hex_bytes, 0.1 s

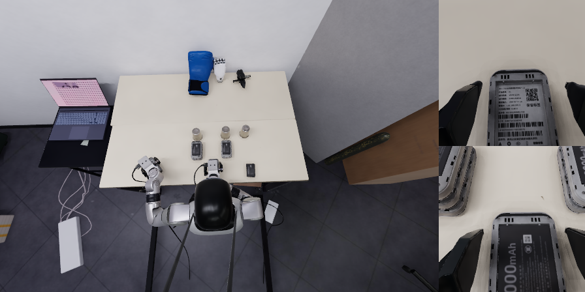R -40 977 259, -5 58 81, 100 0 7, 73. L -403 952 259, -53 58 62, 76 0 65, 73. Camera 1006, 0 94 35, 100 0 0

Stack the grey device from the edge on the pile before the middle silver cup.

7DC7F880E8038017F51CA8008008008008008001C7
